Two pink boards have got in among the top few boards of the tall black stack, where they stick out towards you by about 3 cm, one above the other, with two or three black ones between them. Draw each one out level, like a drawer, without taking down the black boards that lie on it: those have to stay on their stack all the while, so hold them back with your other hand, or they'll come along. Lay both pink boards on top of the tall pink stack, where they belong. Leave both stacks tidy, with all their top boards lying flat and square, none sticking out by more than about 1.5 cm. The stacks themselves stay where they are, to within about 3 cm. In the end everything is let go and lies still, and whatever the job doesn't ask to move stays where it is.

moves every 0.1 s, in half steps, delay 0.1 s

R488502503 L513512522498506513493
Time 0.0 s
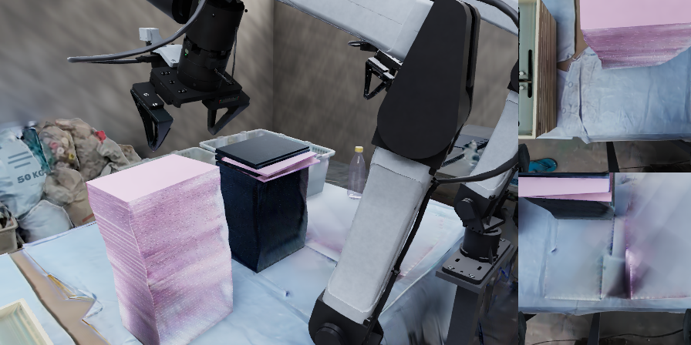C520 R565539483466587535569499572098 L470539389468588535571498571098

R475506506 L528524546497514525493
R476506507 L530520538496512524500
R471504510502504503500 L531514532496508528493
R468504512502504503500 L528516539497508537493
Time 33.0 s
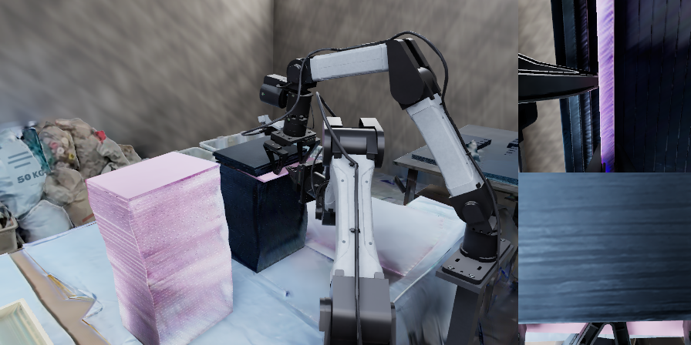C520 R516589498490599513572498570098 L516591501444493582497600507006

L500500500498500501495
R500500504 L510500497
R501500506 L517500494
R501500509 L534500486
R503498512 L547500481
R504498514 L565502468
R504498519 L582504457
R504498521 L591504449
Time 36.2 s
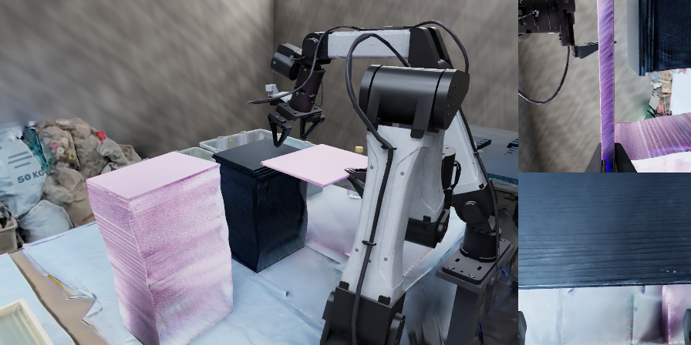C520 R516573502477594525572499569098 L541571440440497580496600501006

R516450460512498509500 L444462457506498491495
R514448461511498510500 L443466464506500491495
R514438461516498514500 L437470466505502492495
R516424457519498519500 L425464461508502493495
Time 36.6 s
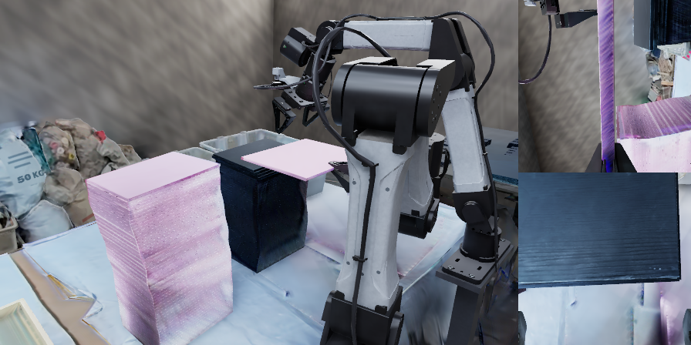C520 R517563500468588535573500568098 L530565433437499578497600499006

R516430460517498516500 L446468469509502492495
R516452465510498508500 L448476476508504493495
R513480471 L438482479504506495495
R511494472 L421478473506504494495
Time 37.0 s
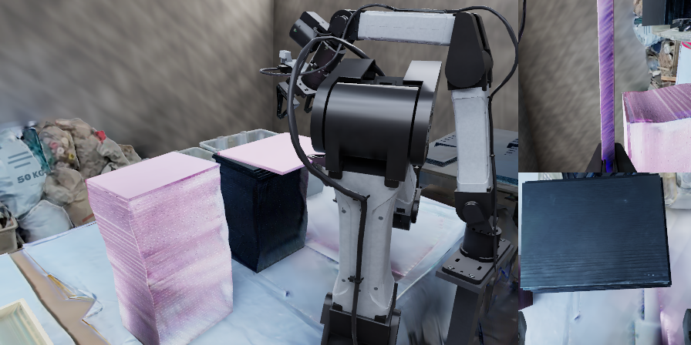C520 R518554499461582542573500568098 L519560429436500577499600500006

R510494470 L448478480508506493495
R510494470 L452486487509510495495
R510494470 L444492489504510495495
R510488478 L428494485502508496495
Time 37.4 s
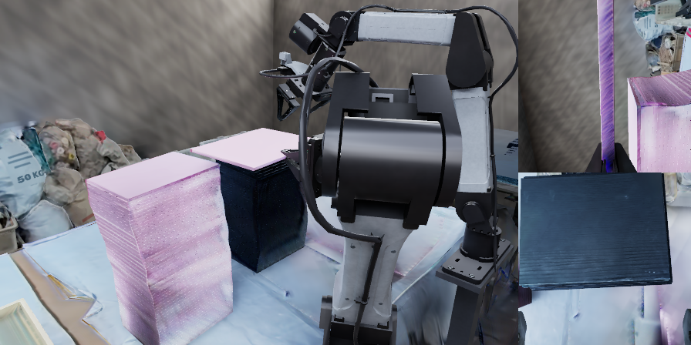C520 R518555497462583541573500569098 L507557426434500575501600500006

R508486486 L456490489507510496495
R506492491 L458494497507512496495
R504502495 L449502501505512497495
R502508499 L431502498503510498495
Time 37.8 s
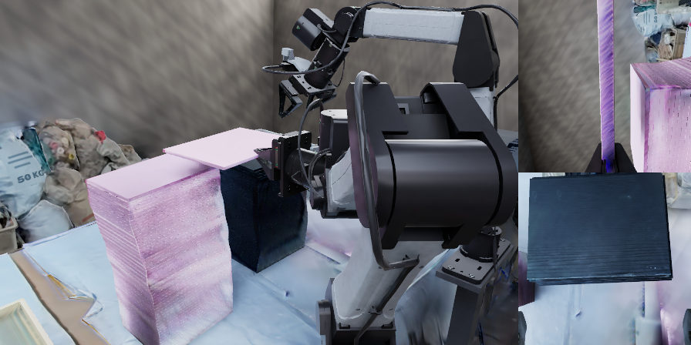C520 R519552495460582542572500569098 L495556425434501575502600500006

R500506500 L459502502503512498495
L464502510505514497495
L454500514506514499495
L437500512506508499495
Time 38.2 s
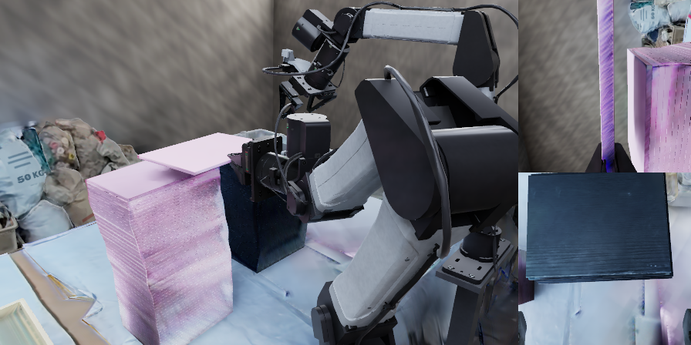C520 R519553495461582542572500569098 L485558425434503575503600499006

L456490513507510500495
L468478517510512501495
L473470517513510502495
L470472516513508502495
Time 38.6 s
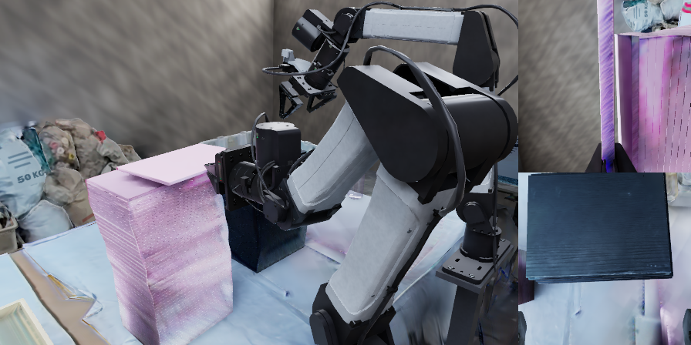C520 R519553495461582542572500569098 L474563425434506575505600497006

L475474513511506503495
L480474510511506503495
L485472509511504503495
L486470508509504504495
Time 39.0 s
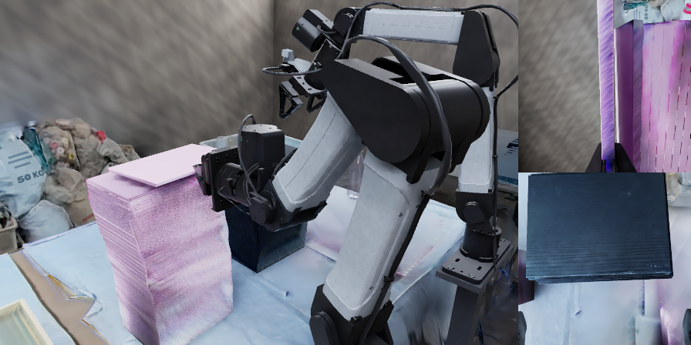C520 R519553495461582542572500569098 L468565427436506576506600497006

L485470507509502504495
L484470505509502504495
L484470505510502505495
L490470503510502505495
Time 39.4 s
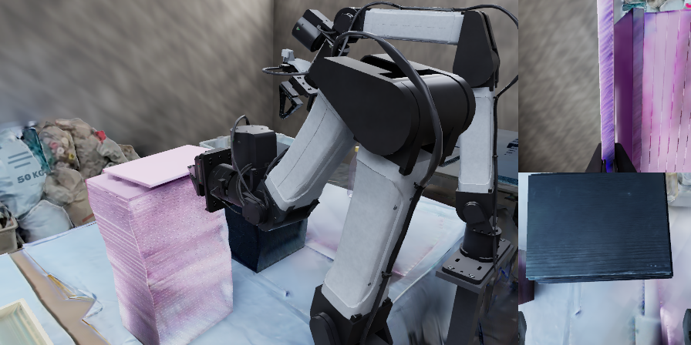C520 R519553495461582542572500569098 L465565428436506577506600497006

L497468502509502504495
L499468503509502504495
L498466501509500504495
L500468500509500504495
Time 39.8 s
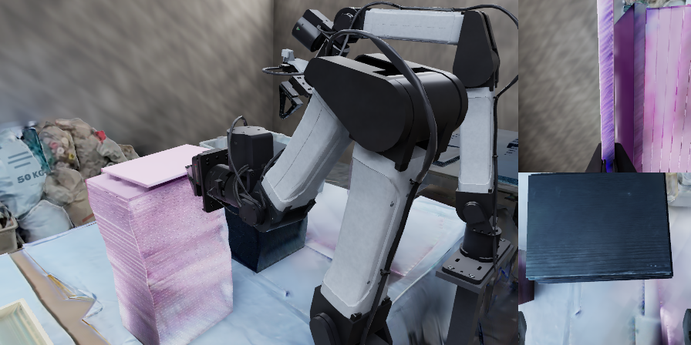C520 R519553495461582542572500569098 L465565429437506577506600498006

L499468498509500504495
L499472498509500504495
L501474497507500503495
L502478499507500503495
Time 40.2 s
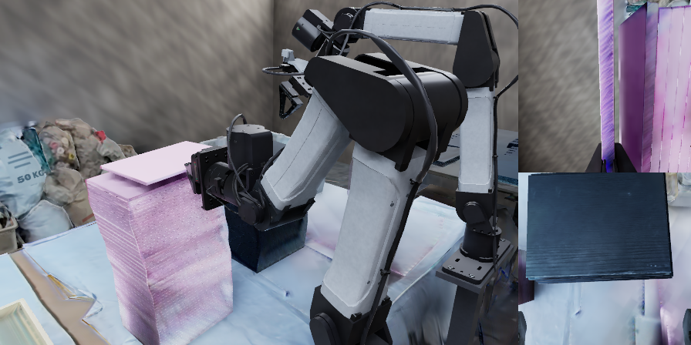C520 R519553495461582542572500569098 L464564429436504577506600500006

L502484499
L502494499
hold
hold
